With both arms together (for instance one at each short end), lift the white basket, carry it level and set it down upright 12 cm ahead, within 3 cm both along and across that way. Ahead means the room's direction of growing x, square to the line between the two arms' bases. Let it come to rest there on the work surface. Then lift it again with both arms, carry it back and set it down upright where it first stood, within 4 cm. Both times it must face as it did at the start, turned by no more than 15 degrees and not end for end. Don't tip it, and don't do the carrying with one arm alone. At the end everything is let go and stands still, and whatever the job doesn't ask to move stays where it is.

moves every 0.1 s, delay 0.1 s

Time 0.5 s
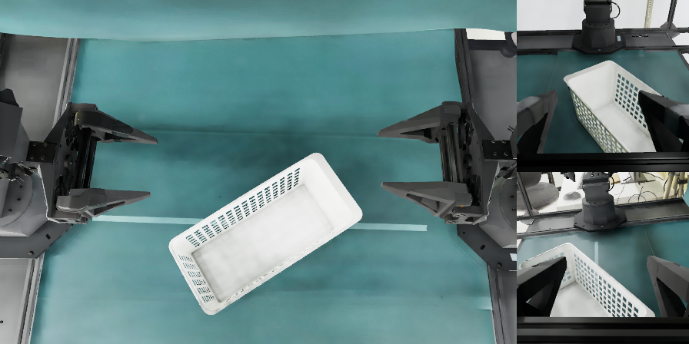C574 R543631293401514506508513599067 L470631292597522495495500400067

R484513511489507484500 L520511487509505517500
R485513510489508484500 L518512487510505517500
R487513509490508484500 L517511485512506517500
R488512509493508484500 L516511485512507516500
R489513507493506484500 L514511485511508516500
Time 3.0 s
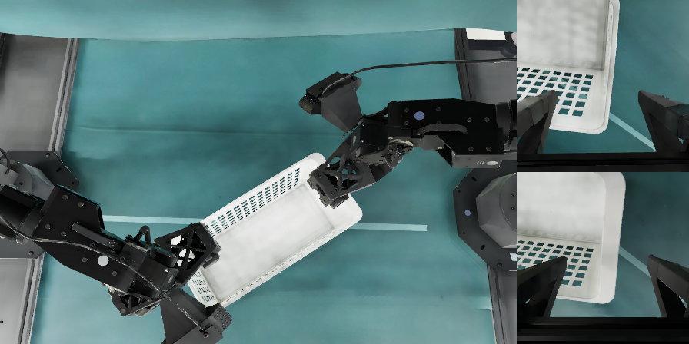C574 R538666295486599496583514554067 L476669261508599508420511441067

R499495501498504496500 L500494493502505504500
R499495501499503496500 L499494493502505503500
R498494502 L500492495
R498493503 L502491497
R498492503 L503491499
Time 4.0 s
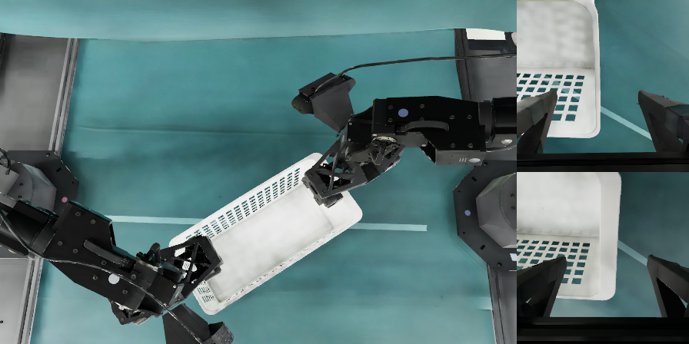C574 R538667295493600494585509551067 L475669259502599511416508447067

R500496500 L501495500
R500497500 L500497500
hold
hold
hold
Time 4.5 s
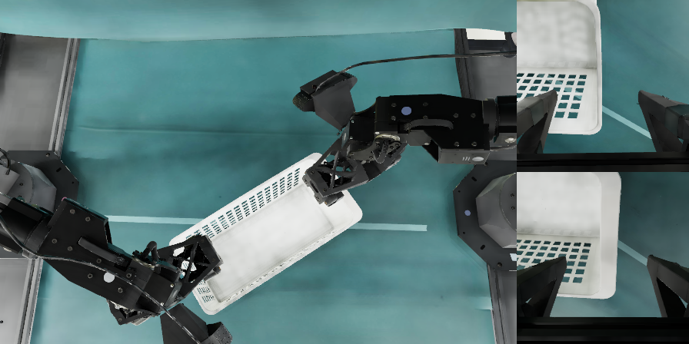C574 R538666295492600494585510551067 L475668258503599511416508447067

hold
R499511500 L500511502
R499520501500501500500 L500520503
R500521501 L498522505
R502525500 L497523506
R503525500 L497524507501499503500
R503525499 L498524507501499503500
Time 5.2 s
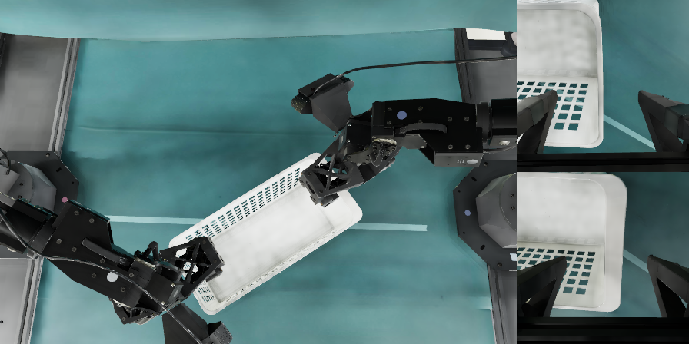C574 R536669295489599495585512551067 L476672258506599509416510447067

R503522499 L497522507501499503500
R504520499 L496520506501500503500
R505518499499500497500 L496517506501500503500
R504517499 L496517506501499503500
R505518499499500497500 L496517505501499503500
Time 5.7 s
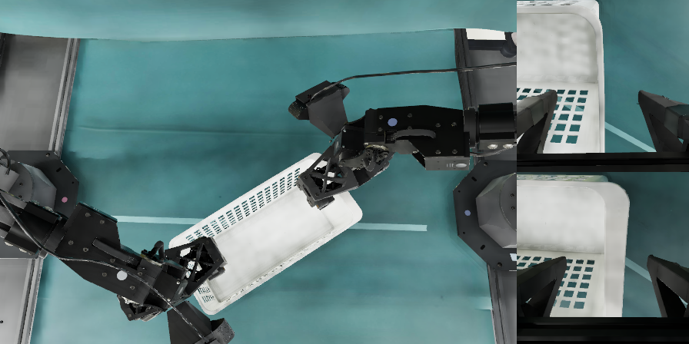C574 R535674295489599495586512550067 L476676259506599509415510448067

R505518498499500497500 L496518505501499503500
R505515499499500497500 L496516505502499503500
R505513499499500497500 L496513505501499503500
R505511499499500497500 L495511505501499503500
R505511500500500497500 L495509505501499503500
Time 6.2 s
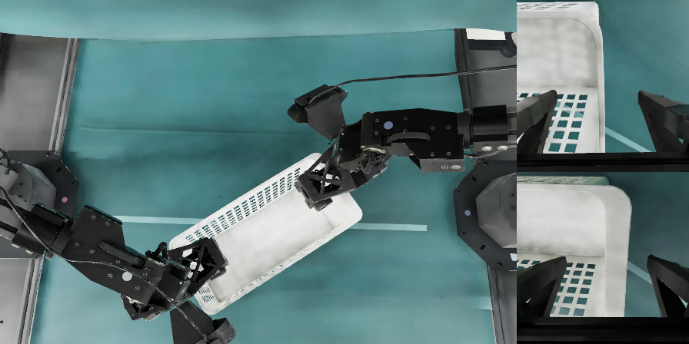C574 R535676295489599494586513550067 L476679259505599509415509448067

R506510500500500497500 L496509505501499503500
R506510499500500497460 L496509505501499503460
R505507499500499497460 L496507505501499502460
R502504499500500498460 L497504503501499501460
R501502500500500499466 L499502501500500500465
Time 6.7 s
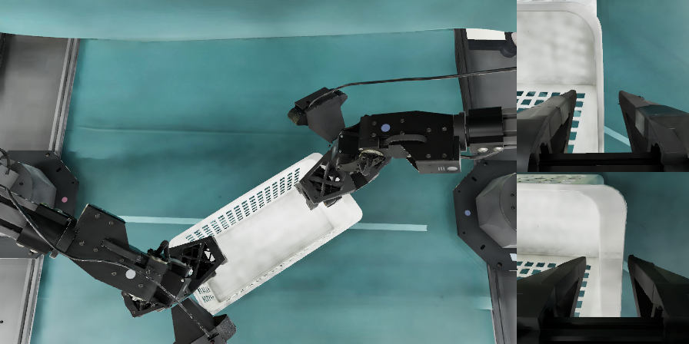C574 R536679295491599494586511550028 L475681260503599510416508447028

R501501500500500500478 L500501500500500500478
R500500500500500500484 L500500500500500500495
R500500500500500500484
R500500500500500500484
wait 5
R500494500 L501494501
R500488500 L501488501
R500478501 L501478501
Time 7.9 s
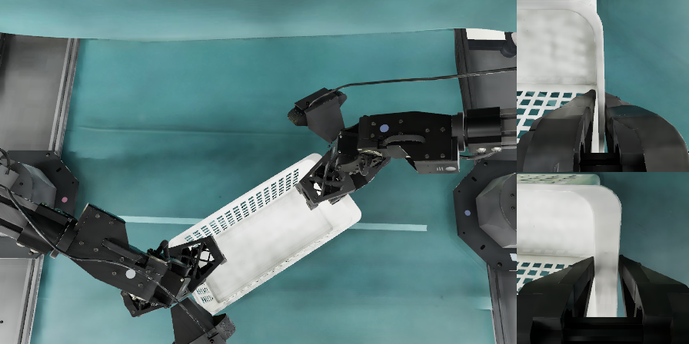C574 R536679295492599494586510550017 L475681260503599510415508447002

R499469503 L502469500
R498466506 L502465503
R498466509 L502466505
R498475507 L502475503
R498484504 L502484500498499498499
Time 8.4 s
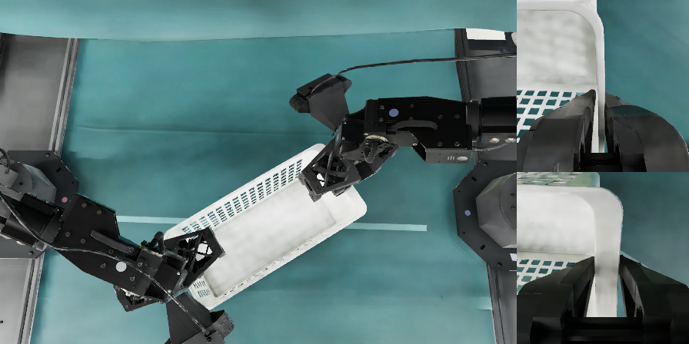C574 R537670297493600494587509549017 L475672263502599512415508448002

R498490502 L502490497498499498499
R497491501 L502491497
R497491501 L502491497498499498499
R498492500 L502491497498499498499
R498493500 L502492497
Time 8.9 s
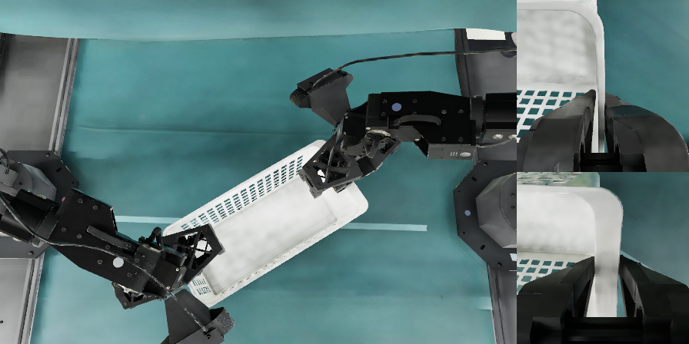C574 R537668297493600494587509549017 L475671263502599512415508448002

R498495500 L501495497
R498497501 L501498498
R499499501
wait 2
R499497510 L501497509
R499494520 L501494519
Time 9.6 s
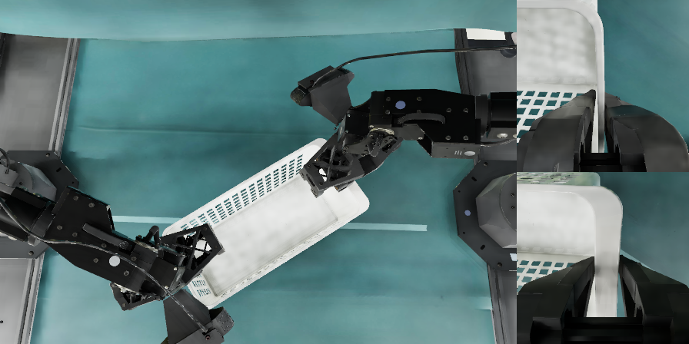C574 R537667297492600494586510550017 L475669263503599511416508447002

R500495532 L501496533
R501499539 L500500541
R500501531 L499503534
R499507531 L498508534
R499513533 L497513535
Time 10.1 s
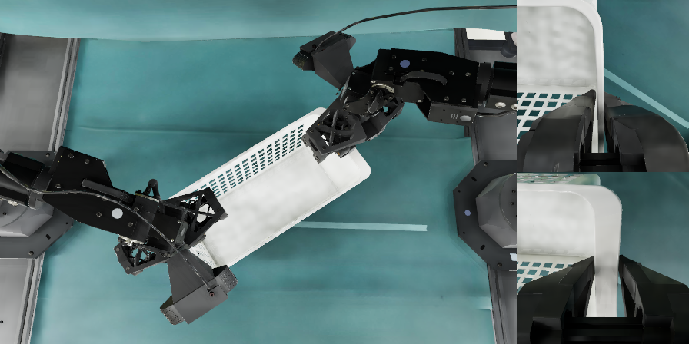C574 R538664311491599495585510551017 L477667275504599510416509446002

R499513529 L498513532
R498517525 L498517528
R498521520 L497521521
R498521516 L497521519
R499521511 L498521514
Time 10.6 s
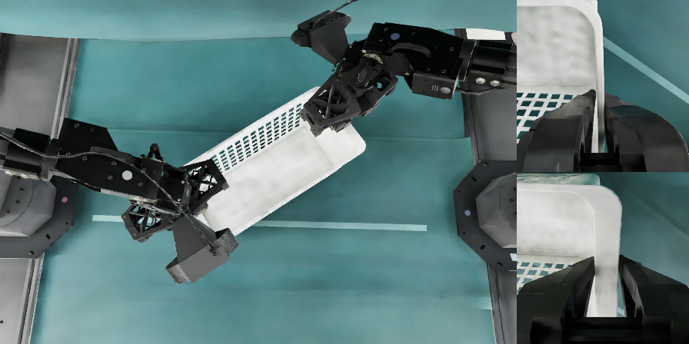C574 R538669322491600496585510551017 L477671286504599509416509446002

R499521506 L498521509
R499521503 L498521505
R500519501 L498519504501502502499
R501515499498502499490 L498515503501502502499
R500515498498502499490 L497514503501502502499
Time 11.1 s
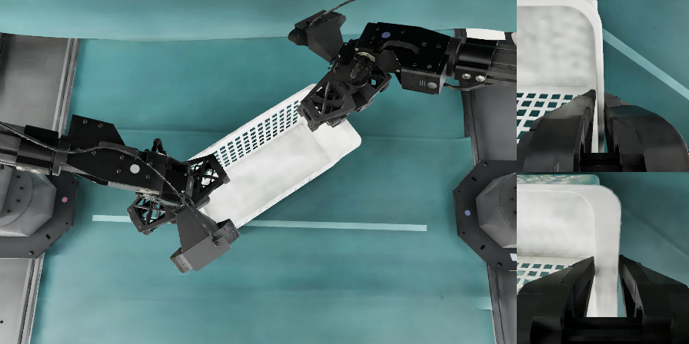C574 R537674326491600496585510552017 L477676289505599509417509445002

R501516497498502499490 L497515502500502502499
R500517497498502499490 L497516502501502502499
R501515497498502499490 L498515502501502502499
R501514496497502499490 L497514501501502502499
R501512497498502499490 L497512501501502502499
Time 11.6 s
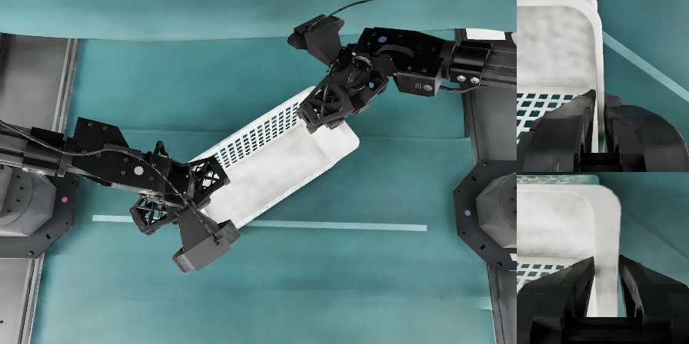C574 R537677326491600496585510552017 L477679289504599509417509445002

R501510497498502499490 L497510502501502502499
R501509496498502499490 L497509502501502502499
R501509496498502499490 L497508501501502502499
R501509497498502499529 L497508502501502502531
R501509496497502499529 L497508502501503502531
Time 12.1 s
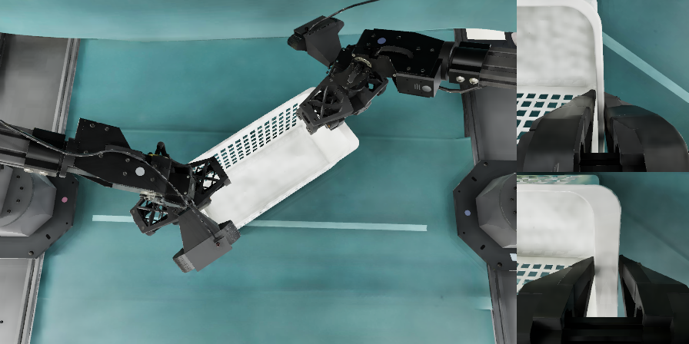C574 R537678326491599496585510551020 L477680289504599509417509445006

R501506497498501499523 L496507501500502502521
R503505498499500498505 L496506501
R503503499 L497504501
R503502499 L498501501
hold
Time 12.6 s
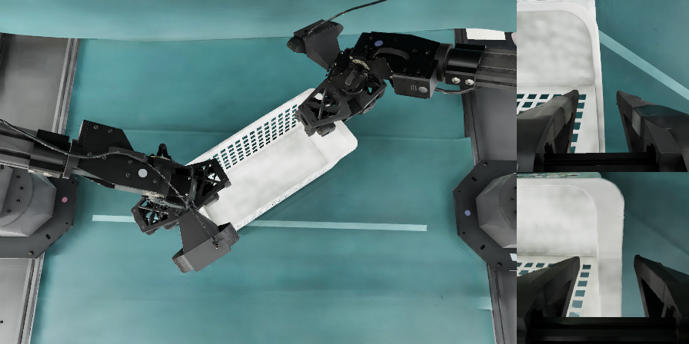C574 R537679325491599495586511550045 L477681290504599510415508447031

hold
hold
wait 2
R500500500500500500460 L500500500500500500469
R500500500500500500460 L500500500500499500469
R500500500500500500470 L500500500500500500482
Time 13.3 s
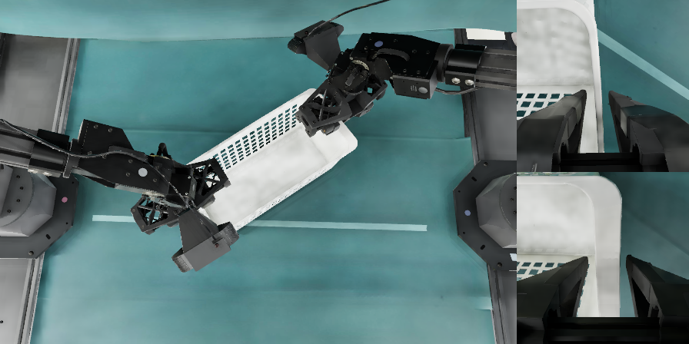C574 R537679325492599494586510550024 L476681290503600509415508447010

R500500500500500500485
R499499500500500500484
R499499500500500500484
R499493500 L500494499
R499487501 L500487500
R499477500 L501477499
R499469500 L502469496
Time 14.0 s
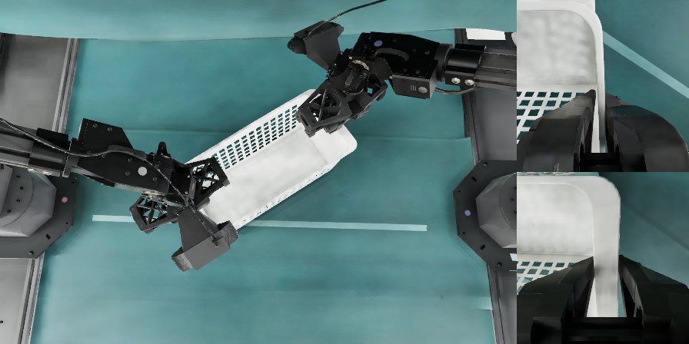C574 R537678325492599493587510549017 L476680290502600510416507447002

R500466497 L503466492
R499466494 L503467489
R499476495 L504476490
R498485498 L503485492
R498491501 L503491495
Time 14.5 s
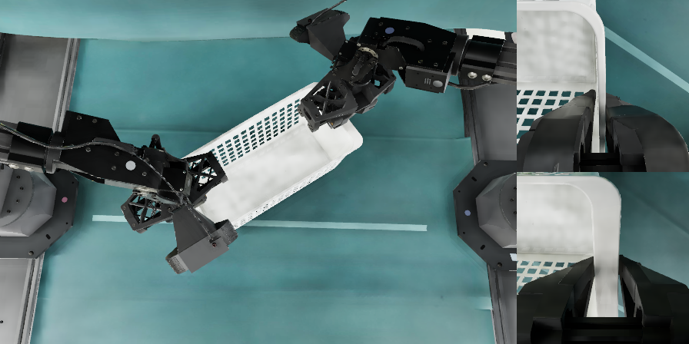C574 R538669323493599493587510548017 L476671289501600510416506447002

R498491501 L503492495
R499492502 L504492496
R498492501 L504492496
R499493502 L503493496
R498495502 L502495496
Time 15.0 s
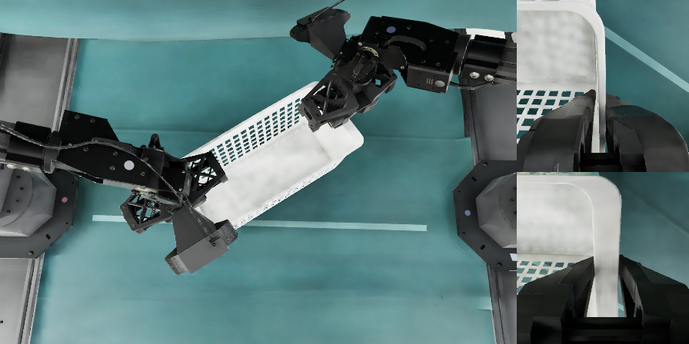C574 R538668322493600494587510549017 L476670289501600510416507446002

R498497501 L502497497
R499499501 L502498498
L502499499
L502499499
hold
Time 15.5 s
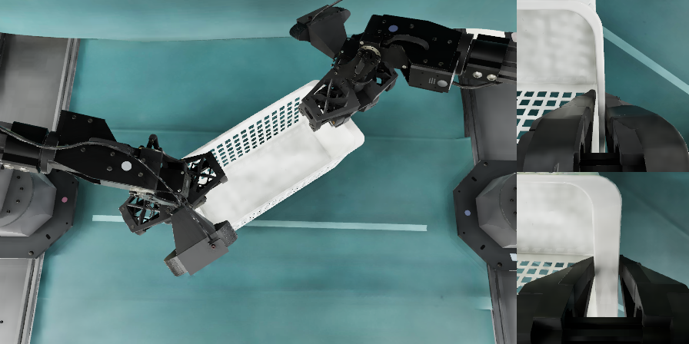C574 R537667323492600494586510550017 L476669288502600510416507446002

hold
R499497491 L501497490
R499495481 L501495480
R499496468 L499496468
R501500459 L500498461
R501502467 L500500470
R502507468 L501506471
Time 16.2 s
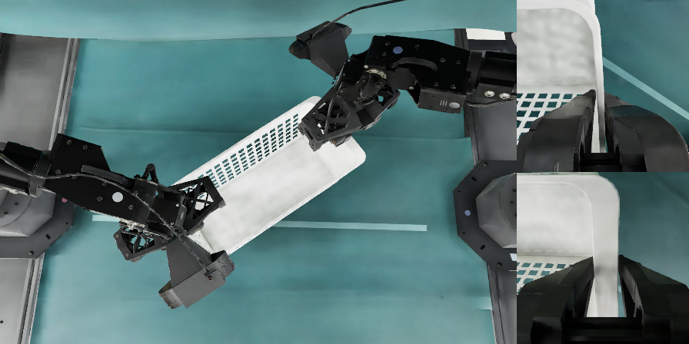C574 R536665312491599495586510551017 L476667276504600509416508446002

R502511465 L500511470
R503511469 L500511474
R503517473 L500516478
R503519479 L501520483
R503520482 L501520487
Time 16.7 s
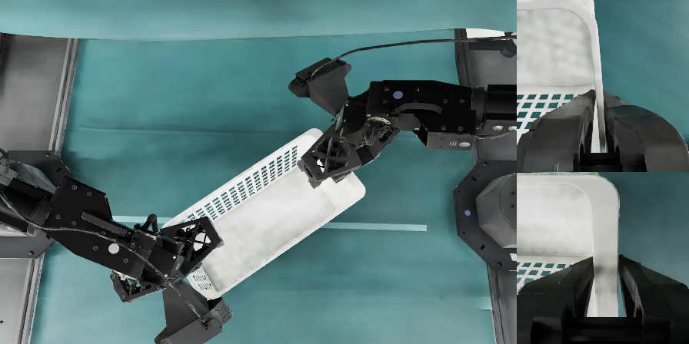C574 R536668300491599495586511551017 L475670264504600509415508447002

R503520487 L500520492
R502521491 L499520498
R502521494 L499520501
R502519496 L498519503
R502518497 L498517505
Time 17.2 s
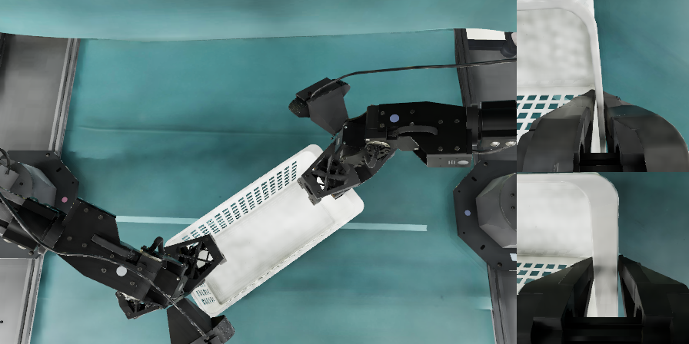C574 R536673296490599495585511551017 L476676259504600508416508447002

R502518498 L498517505502499502498
R502518498 L498517506502499502498
R503516498 L498515507
R503515499499502498490 L498514507
R503512499499502498490 L498512507
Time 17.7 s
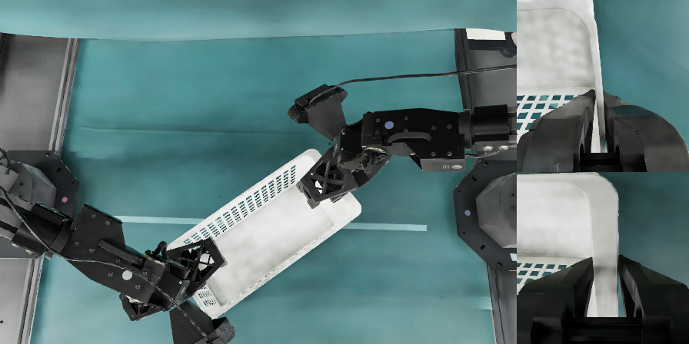C574 R536677295490599495585512551017 L476679258504600508416508447002

R503511499 L498510507
R502509499 L497509507
R503509499499501498490 L497508507
R502509499499501498490 L497506506
R502508498 L498505505
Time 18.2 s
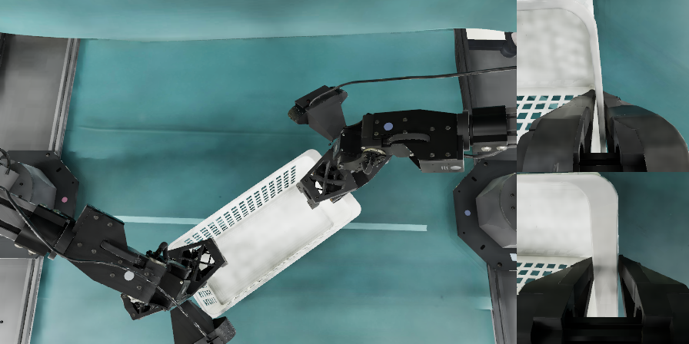C574 R536678296490599495585511551017 L476681259504600509416508447002

R503507498499501498490 L498503504
R504505498 L499502504
R503504498 L500501503
R502503499 L500501503
R502502499 L500500502
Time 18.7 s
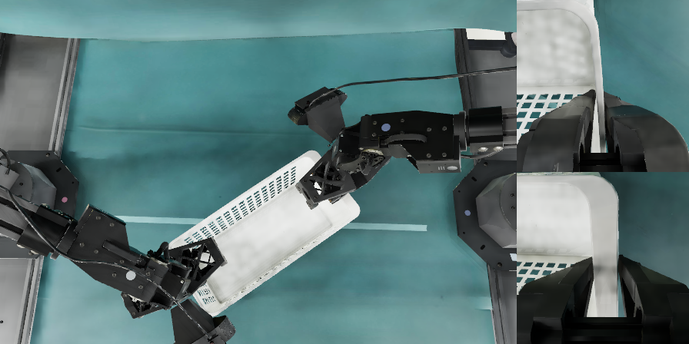C574 R536679295490599494586511550017 L475682259503599510415508447002

R502501499 L500501502
R502501499
R501501500
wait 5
R500500500500500499530 L500500501500500500530
R500500500500500500530 L500500501500500500530
R499499500500500500523 L500500499500500500521
R498498500500500501505 L499499495
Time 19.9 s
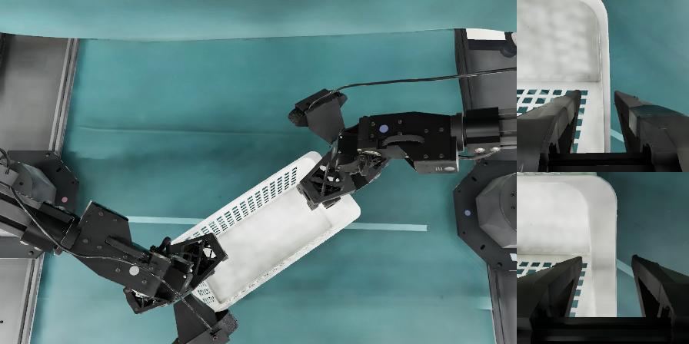C574 R537680295492600494586510550043 L475682261502599510416508446029

R498498500 L499499495
R498498500 L499499495
R498498500 L499499496
R499488500500500501522 L499489496500501499536
R500479501500500501522 L498479497500500499536
R501463503500500501513 L499462496499500498523
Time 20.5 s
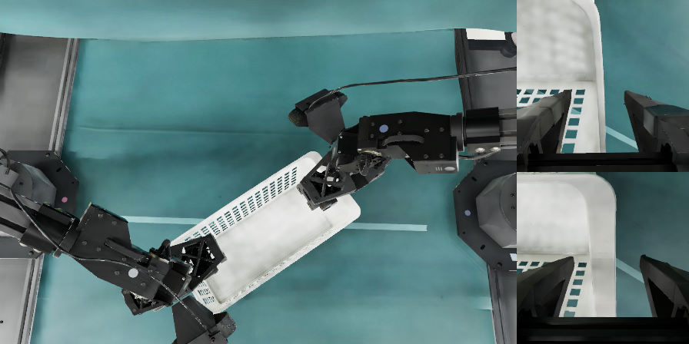C574 R537679295493600494586509550060 L474682261501599511416507447053

R502451504 L499450495499500498505
R506450507 L495450493
R510453511 L491453489
R508470510 L494469491498500497500
R503483507 L500481494498500497500
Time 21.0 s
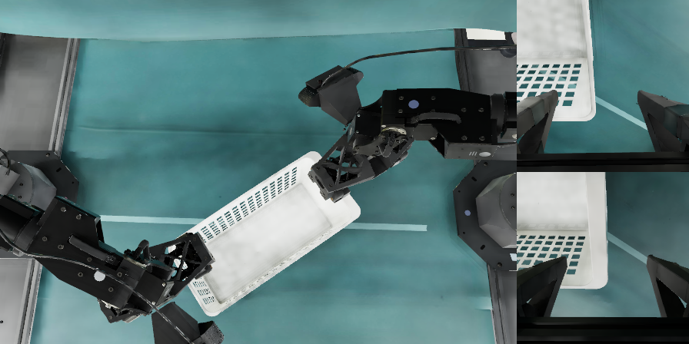C574 R540663296493600493586509550067 L471666259501599512415507448066

R499492504 L503490498
R498493504 L503492499
R498494504 L504493499
R499495502 L504493499499499498500
R500497502 L503494499
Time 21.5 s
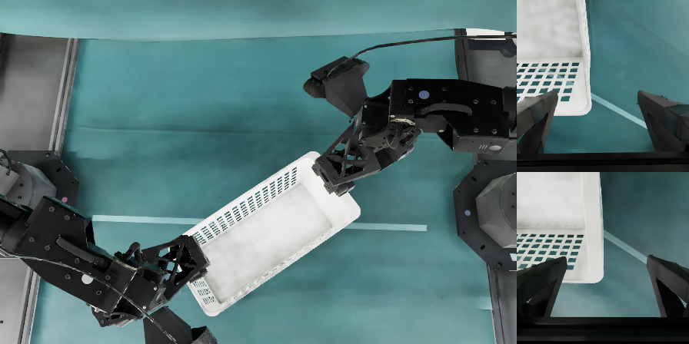C574 R541660297492600494586510550067 L471663258502599511415507448066

R499498501 L502496499
L501498499
hold
hold
hold
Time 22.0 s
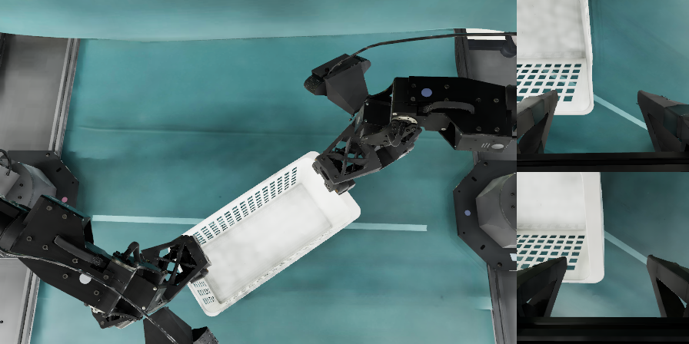C574 R541660297492599494586510550067 L471662258503599511415508447066

hold
hold
hold
hold
hold
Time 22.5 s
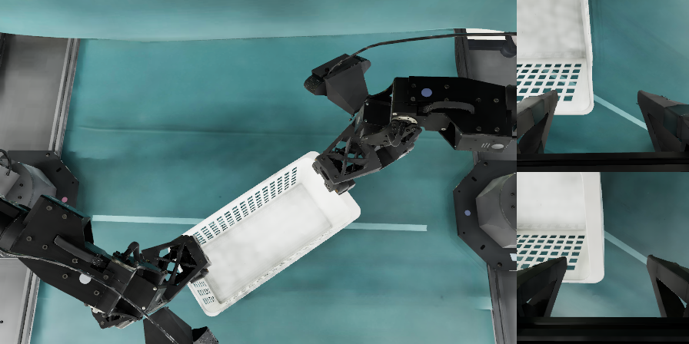C574 R541660297492599494586510550067 L471662258503599511415508447066

hold
hold
hold
hold
hold
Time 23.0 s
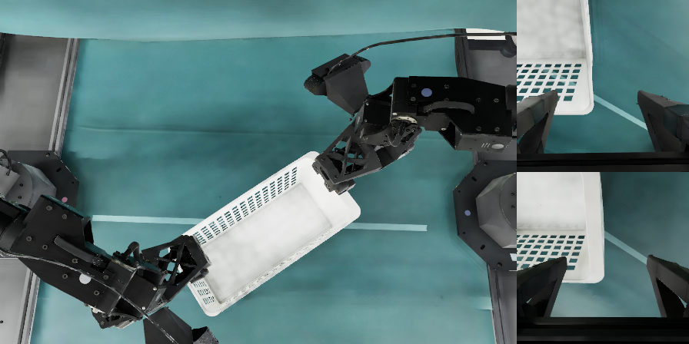C574 R541660297492599494586510550067 L471662258503599511415508447066

done
